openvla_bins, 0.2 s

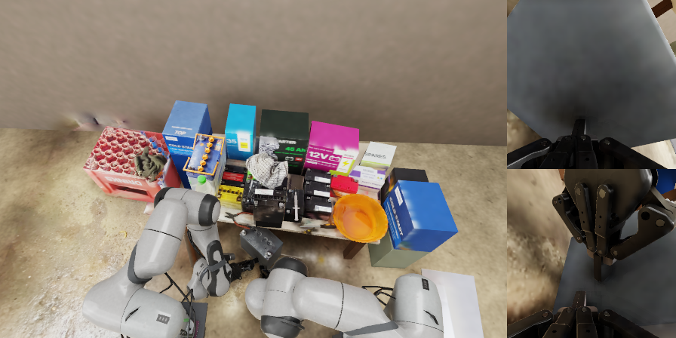R 40 483 1402, -22 -59 77, 28 -80 -53, 0. L 11 444 1395, 78 -19 60, 56 -21 -80, 0. Camera 1490, -1 -55 -83

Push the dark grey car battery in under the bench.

129 127 129 128 129 128 0 129 127 129 128 128 128 0
